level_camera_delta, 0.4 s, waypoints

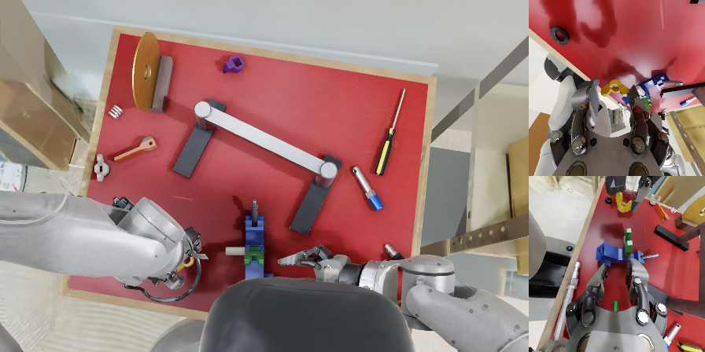R 34 1176 36, -87 48 14, 1 -26 97, 35. L -134 1170 58, 11 99 -4, 65 -4 76, 48. Camera 1255, 0 99 17, 100 0 0

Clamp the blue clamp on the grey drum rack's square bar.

R507542481500499498501 L504453579500523483456
